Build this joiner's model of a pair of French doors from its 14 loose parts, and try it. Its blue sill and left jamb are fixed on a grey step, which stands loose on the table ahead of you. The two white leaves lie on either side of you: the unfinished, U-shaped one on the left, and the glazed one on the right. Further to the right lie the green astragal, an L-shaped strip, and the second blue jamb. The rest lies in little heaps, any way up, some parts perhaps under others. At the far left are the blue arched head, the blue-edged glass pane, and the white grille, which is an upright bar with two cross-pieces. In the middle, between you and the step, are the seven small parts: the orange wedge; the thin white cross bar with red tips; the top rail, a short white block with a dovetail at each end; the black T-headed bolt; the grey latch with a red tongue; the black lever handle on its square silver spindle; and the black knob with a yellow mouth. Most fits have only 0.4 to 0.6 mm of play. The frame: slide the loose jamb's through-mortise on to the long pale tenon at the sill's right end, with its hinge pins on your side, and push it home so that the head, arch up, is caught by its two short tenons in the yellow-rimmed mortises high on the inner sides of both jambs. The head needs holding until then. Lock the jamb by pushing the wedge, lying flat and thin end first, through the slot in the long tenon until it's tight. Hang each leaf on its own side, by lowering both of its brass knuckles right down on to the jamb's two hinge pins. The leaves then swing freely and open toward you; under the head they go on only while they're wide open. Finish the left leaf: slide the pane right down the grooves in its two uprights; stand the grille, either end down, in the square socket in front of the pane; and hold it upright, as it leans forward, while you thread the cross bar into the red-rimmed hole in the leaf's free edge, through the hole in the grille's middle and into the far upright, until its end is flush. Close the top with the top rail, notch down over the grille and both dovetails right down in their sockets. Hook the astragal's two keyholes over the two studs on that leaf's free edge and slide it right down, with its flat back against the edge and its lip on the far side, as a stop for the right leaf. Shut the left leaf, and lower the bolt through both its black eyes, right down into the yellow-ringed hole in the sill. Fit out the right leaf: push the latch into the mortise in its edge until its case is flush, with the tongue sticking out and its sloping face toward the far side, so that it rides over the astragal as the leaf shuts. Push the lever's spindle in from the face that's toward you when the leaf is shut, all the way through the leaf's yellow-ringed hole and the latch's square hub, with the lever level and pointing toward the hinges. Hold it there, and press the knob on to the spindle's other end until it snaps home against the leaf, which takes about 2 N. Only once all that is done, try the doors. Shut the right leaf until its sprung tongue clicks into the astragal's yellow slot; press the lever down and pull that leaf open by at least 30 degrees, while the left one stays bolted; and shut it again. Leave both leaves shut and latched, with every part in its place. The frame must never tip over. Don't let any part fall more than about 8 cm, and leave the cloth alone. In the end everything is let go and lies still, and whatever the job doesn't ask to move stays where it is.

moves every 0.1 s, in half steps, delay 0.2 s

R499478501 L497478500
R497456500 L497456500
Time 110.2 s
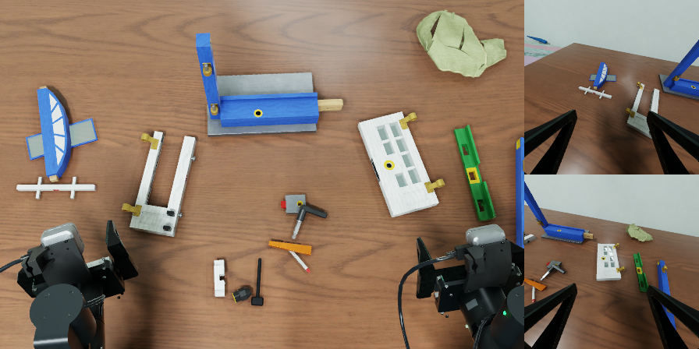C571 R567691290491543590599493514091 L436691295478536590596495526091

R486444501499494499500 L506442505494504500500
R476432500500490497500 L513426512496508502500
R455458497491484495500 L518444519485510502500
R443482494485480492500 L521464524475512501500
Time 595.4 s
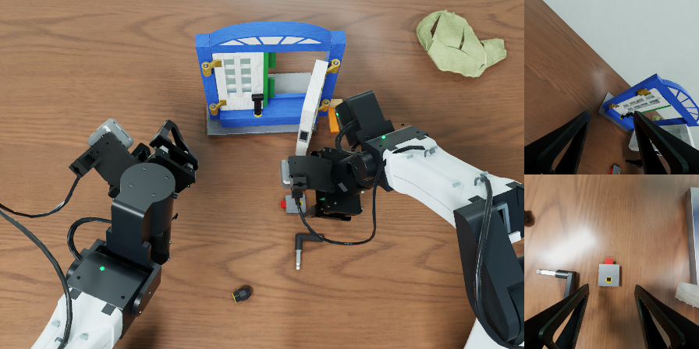C571 R519721312449586499499500600059 L464675325494538592574440529056

R492502490
R492502490
R492502490
R494500492
R497500494
R496500496
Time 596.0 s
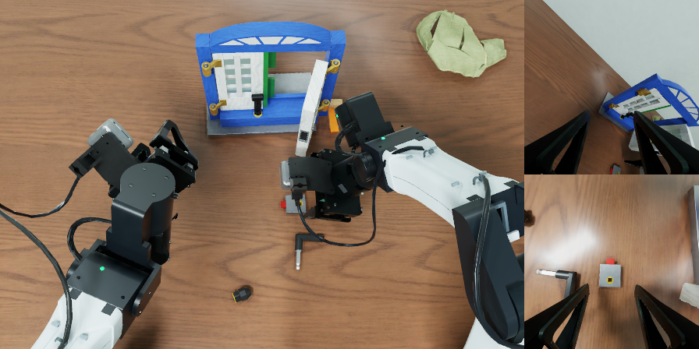C571 R519722312449586499499501600059 L464675325494538592574440529056

R497500497
hold
hold
hold
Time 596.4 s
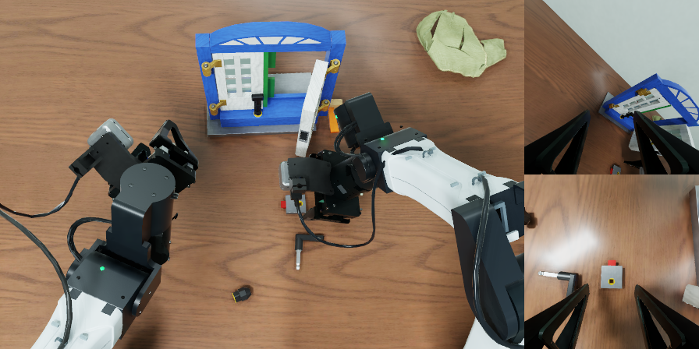C571 R519722311448585498499502600059 L464675325494538592574440529056

R499500504501500501500
R495502509
R495508506501500499500
R494512503
R496508504501500499500
R500512503498500496500
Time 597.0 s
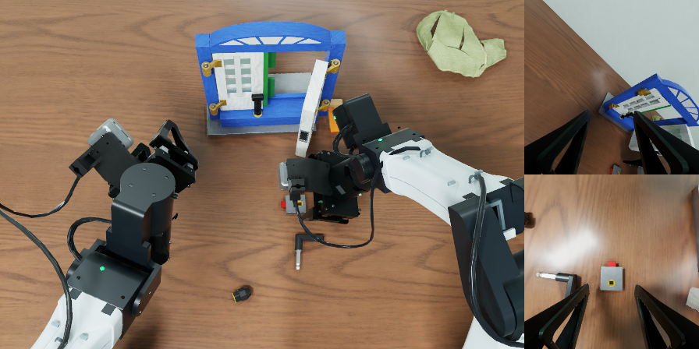C571 R518723311448585498499502600059 L464675325494538592574440529056

R503514500
R500514500498500496500
R500510503
R500510506
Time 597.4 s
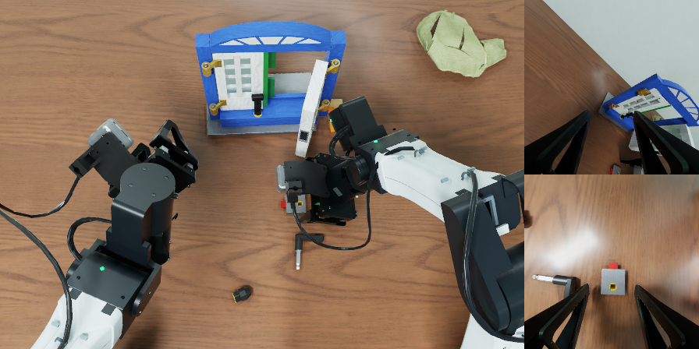C571 R518725311448586496499504600059 L464675325494538592574440529056

R502508507
R503504506
R503502506
R503502506
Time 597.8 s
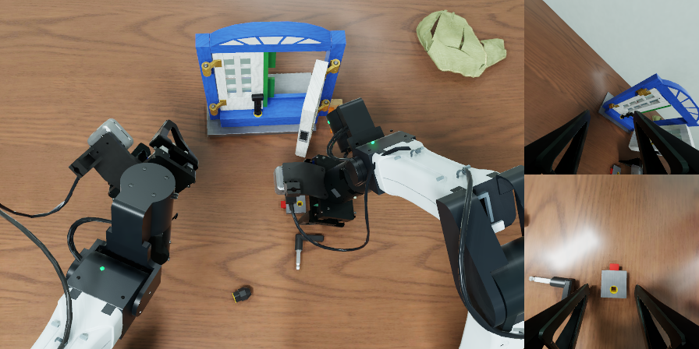C571 R517726310448586496499504600059 L464675325494538592574440529056

R503502506
R503502506
R504502504
R503500503
R502500504
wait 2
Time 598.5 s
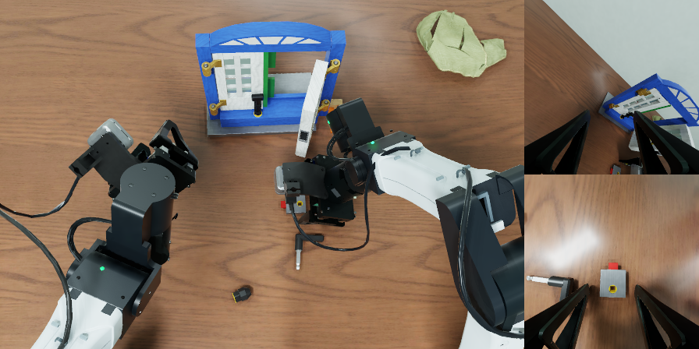C571 R517727311449586496499504600059 L464675325494538592574440529056

hold
R499498501500500500460 L505508494494510503468
R499498501500500500460 L511516488489518509468
R508474510503502503461 L516524482485530513485
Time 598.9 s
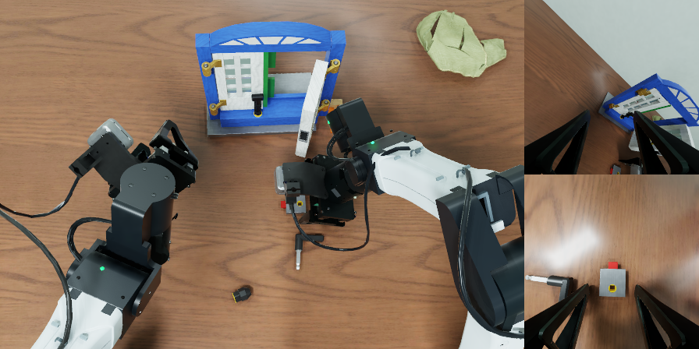C571 R518727311450586496499504600049 L464675325494538592574440529048

R515450516506502503469 L523528478482540516500
R514434518507502504469 L526532475482546516500
R512420522513500506469 L531534472481550515500
R509428517516498506490 L533536470482554514500
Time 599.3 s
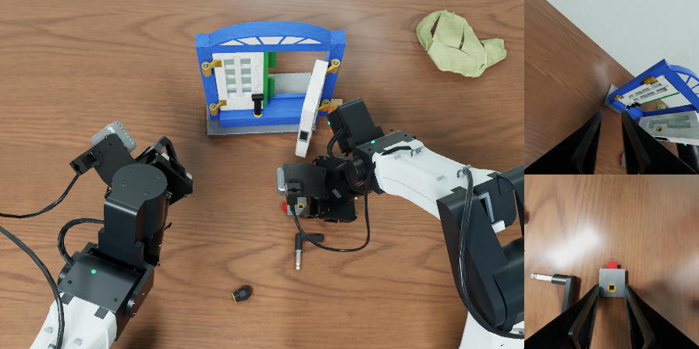C571 R519726309451587494499507600032 L465679322502546589581447526025

R510446498513496506490 L535538467484556512500
R498458490516490509490 L537548468483558509500
R489464479518486510490 L538562464479558508500
R485466478522484512490 L535566461480556504500
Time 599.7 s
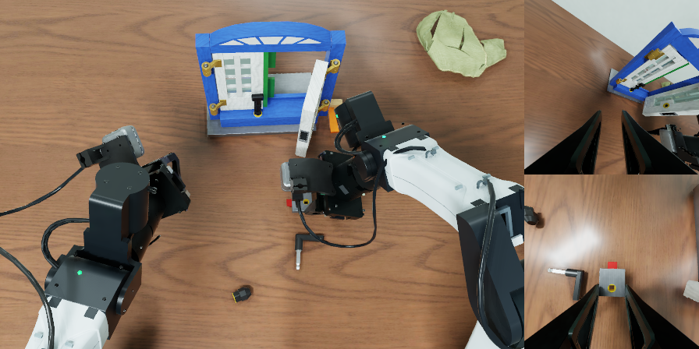C571 R520719309450587496499503600032 L468685318520556580588454510025

R484462482526484516490 L536564457482556502500
R483460480528482517490 L535556456487556496500
R485462478528482517490 L536554454490556493500
R482462475528480517490 L536554452492554490500
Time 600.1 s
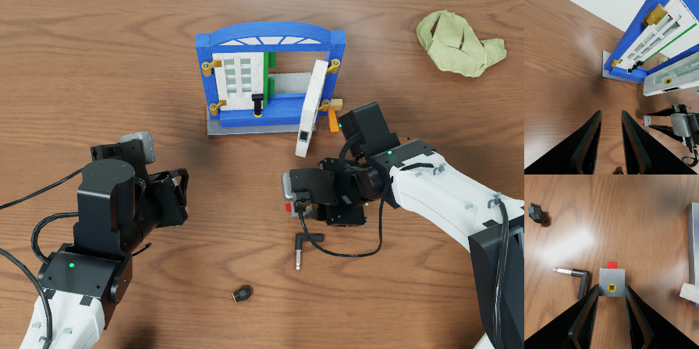C571 R519718307447585502494494600032 L471691315534562571589455495025

R482462475528480517490 L537550450494554489500
R480464477529480518490 L534544453499552486500
R478466480529480518490 L533540454502548483500
R472474483528478517490 L533538454503546481500
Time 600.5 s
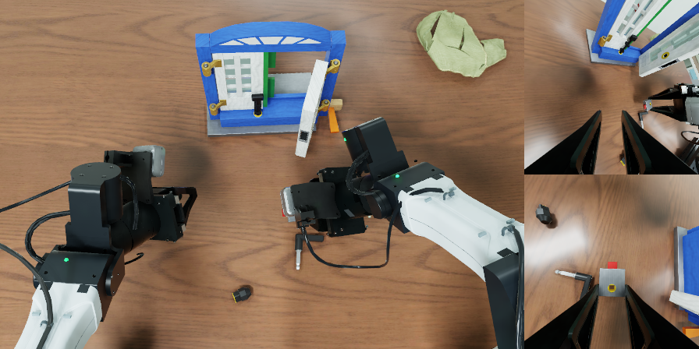C571 R517715305441580510488479597032 L474697311551563559585452478025

R468482485528478517490 L532538453503544481500
R468496485525478514490 L531530460506540478500
R471508482520480513490 L529524465509538478500
R471508484519480512490 L530518470510534477500
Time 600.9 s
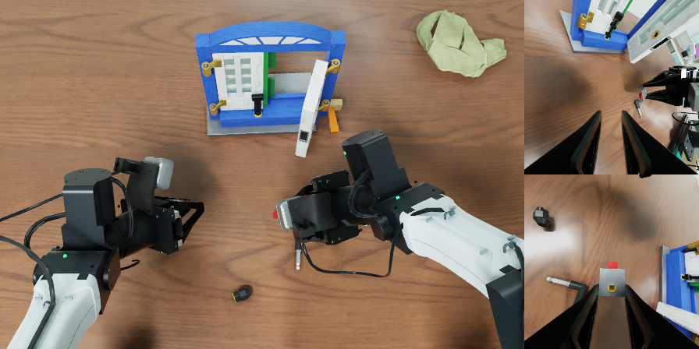C571 R513714305434574517482463591032 L477702307566557549575446462025

R472512483518480510490 L530516473510532477500
R474510484519480512490 L528514475509530478500
R474506484519480512490 L527514476507528480500
R474502487519482512490 L521512476506524481500
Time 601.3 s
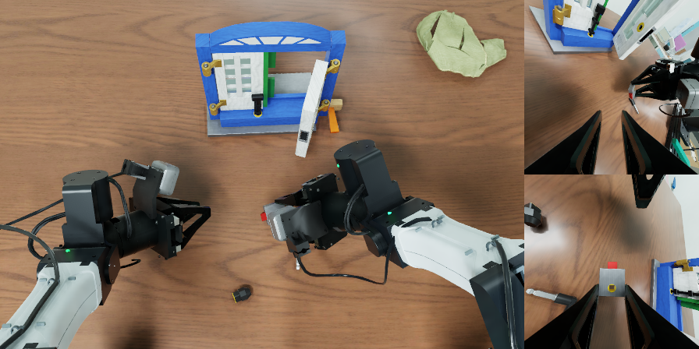C571 R508715305428566521477449583032 L480704306577548543564443449025

R471498493522482512490 L519512476502522483500
R471494496522484512490 L513508477501516487500
R476498494519484509490 L512502481501512490500
R481500491513486506490 L508498485504508493500
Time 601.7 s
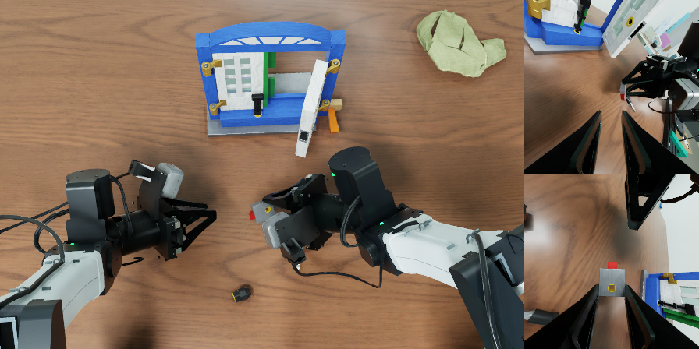C571 R503715306422558524476436573032 L482706305583541537555440442025

R485500492509488505490 L506500487501506493500
R484496494510490507490 L505504486500506494500
R484494497512490508490 L506504484498506496500
R487494494510490507490 L505506486498504496500
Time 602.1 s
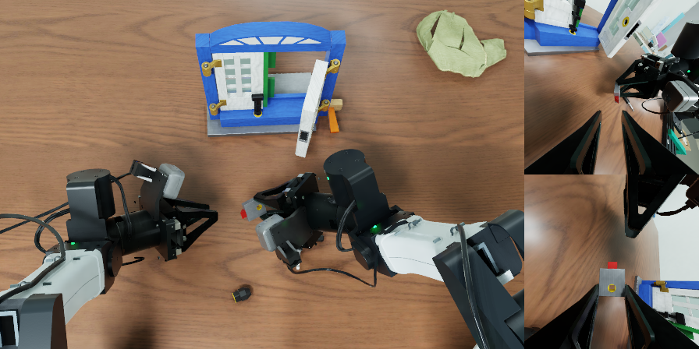C571 R500714308419553525475430567032 L483705305585539536553441440025

R490500491507490504490 L504506487
R488498489510490504490 L502504491
R491500489507492504490
R497502489504494501490
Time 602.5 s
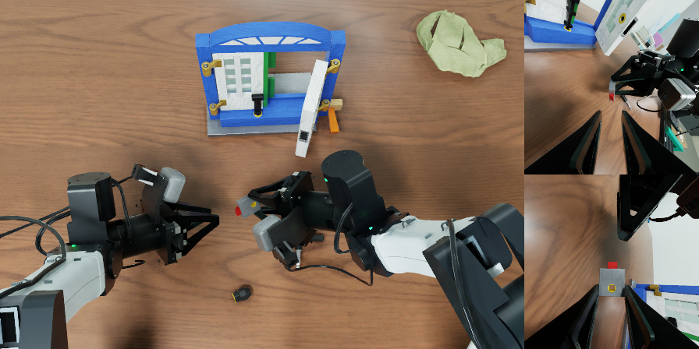C571 R497714309417549526476425562032 L484706303586538534551439439025

R499504489
R501502490
R501502490
R502502491
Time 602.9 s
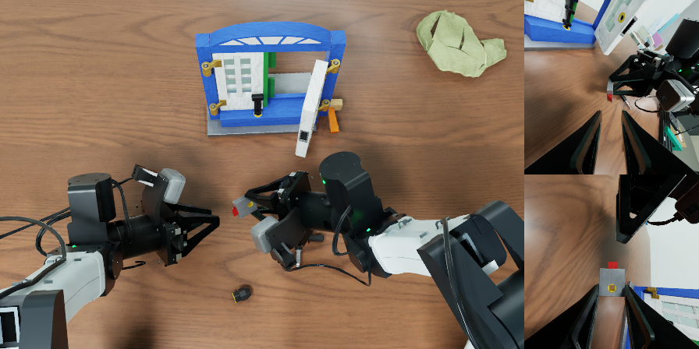C571 R496714308416547526475423559032 L484706303586538534550439439025

R502500491
R500498494
R500496497
R500496500
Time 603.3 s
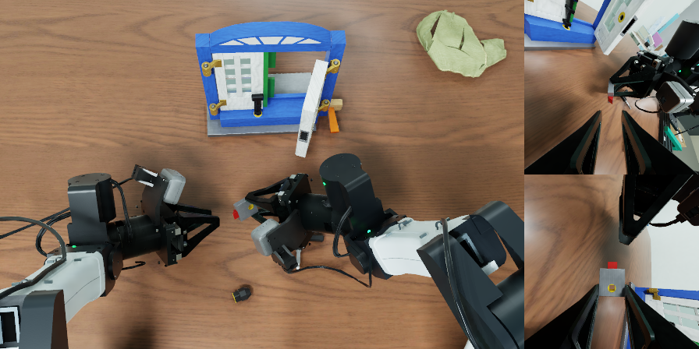C571 R497714307416548525474424559032 L484706303586538534550439439025

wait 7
L506506497499502501500
L511510494
L514514494
L514514496
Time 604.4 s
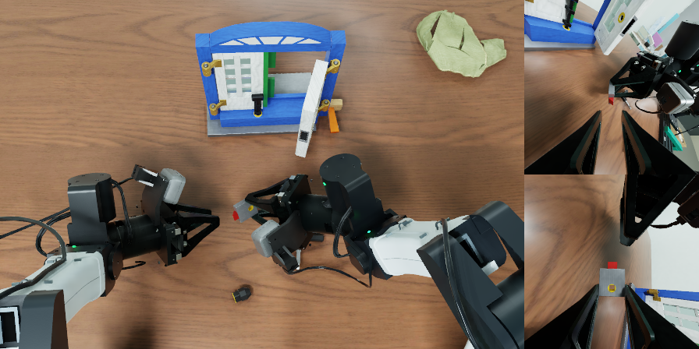C571 R496714307416548525474423559032 L484706303586537534550440438025

L514512502496502502500
L515508508499500501500
L515510508
L516512503497500503500
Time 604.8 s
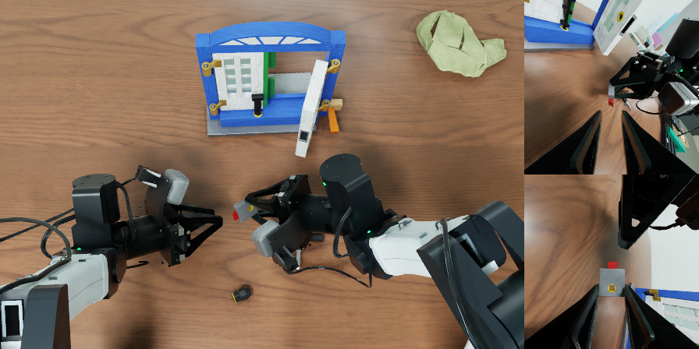C571 R496714307416548525474423559032 L485706304587537534550441437025

L511514497494500503500
L508512497
L506510497
L506508497
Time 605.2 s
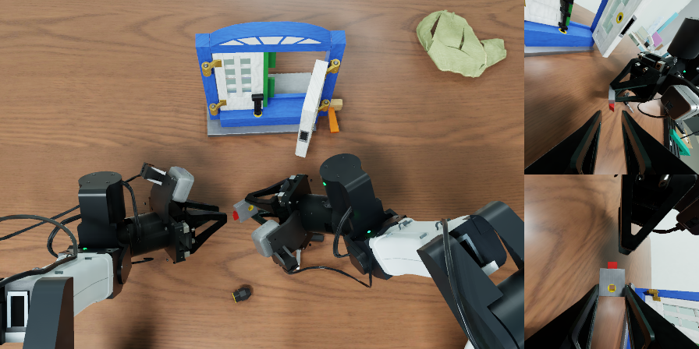C571 R496714307416547525474423559032 L486707305586536535550442436025

L506508497
L506508497
L504506498
L501504499
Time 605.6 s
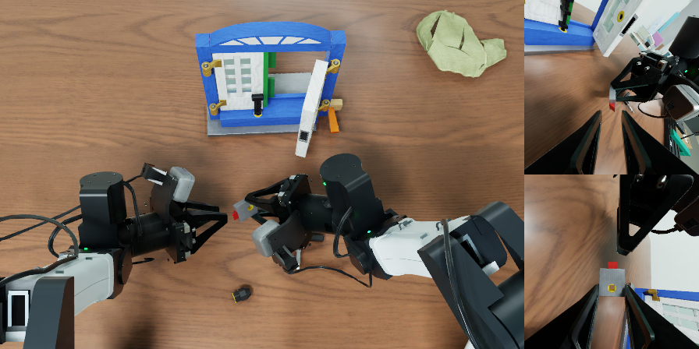C571 R496714307415547525474423559032 L487707305586537535551441437025

hold
hold
hold
L504502501
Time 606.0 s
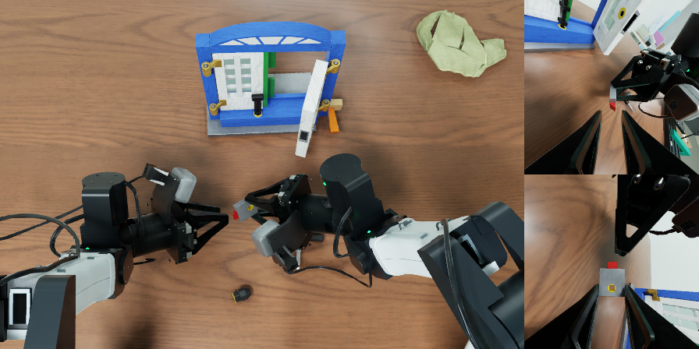C571 R496714307415547525474423559032 L487708305586538534551441437025

L509504502
L514504505
L514506505
L514508505
L513508506
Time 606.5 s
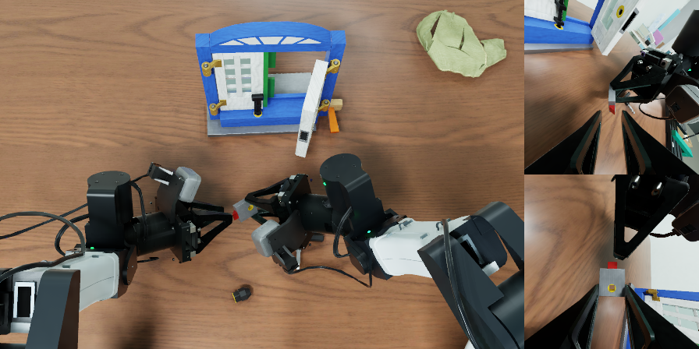C571 R496714307415547525474423559032 L489708305586537534550442436025

L509506505
L509506505
L510506507
L509504505
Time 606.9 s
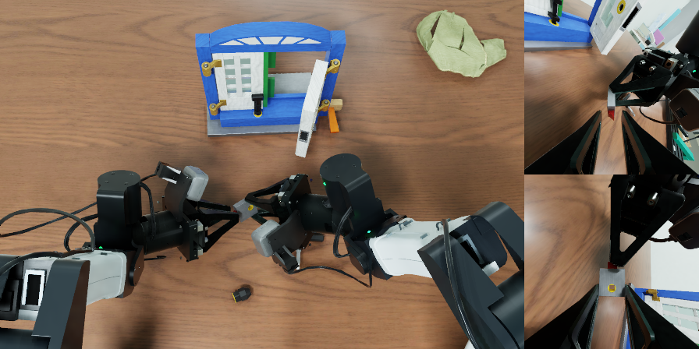C571 R496714307415547525474423559032 L491709306586538534550441437025

L507504504
L506502505
L504502504
hold
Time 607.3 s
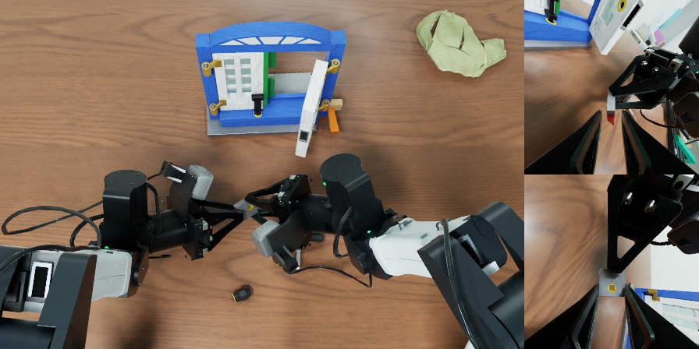C571 R496714307415547525474423559032 L493710306586538534550441437025

L499500504
hold
hold
L500498503
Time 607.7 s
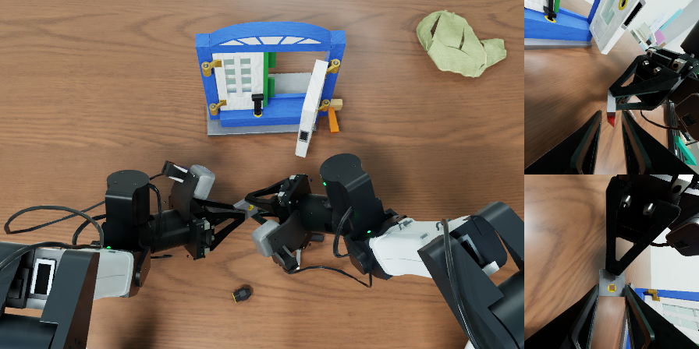C571 R496714307415547525474423559032 L493710306586538534551441437025

hold
hold
hold
hold
